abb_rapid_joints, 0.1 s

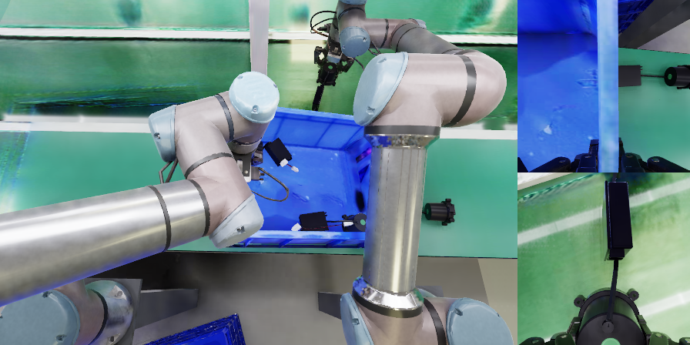R joints 89 -28 57 -119 -90 19, 816 -248 49, -1 0 -100, 32 95 0, 57. L joints 28 -85 117 -112 -83 -64, 344 74 249, 3 22 -98, -3 98 22, 19. Camera 74 -4 901, 37 1 -93, 2 -100 0
T_ROB_R: MoveAbsJ [89.1,-27.6,57.1,-118.8,-89.5,18.5], vmax, fine, tool0;
T_ROB_R: g_MoveTo 56.9;
T_ROB_L: MoveAbsJ [27.8,-84.6,116.9,-111.7,-83.1,-63.8], vmax, fine, tool0;
T_ROB_L: g_MoveTo 18.5;

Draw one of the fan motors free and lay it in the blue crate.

T_ROB_R: MoveAbsJ [81.4,-31.0,62.1,-120.4,-89.5,21.7], vmax, fine, tool0;
T_ROB_R: g_MoveTo 16.7;
T_ROB_L: g_MoveTo 0.5;
